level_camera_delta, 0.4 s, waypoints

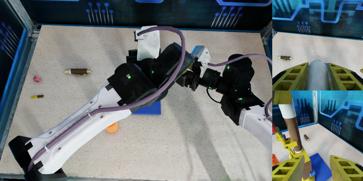R 131 573 359, -83 17 53, 54 0 84, 39. L 21 495 352, -11 49 87, 99 2 12, 28. Camera 826, 1 90 43, 100 -1 0

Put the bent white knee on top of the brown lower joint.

R500500500500500500499 L499509496497514499472
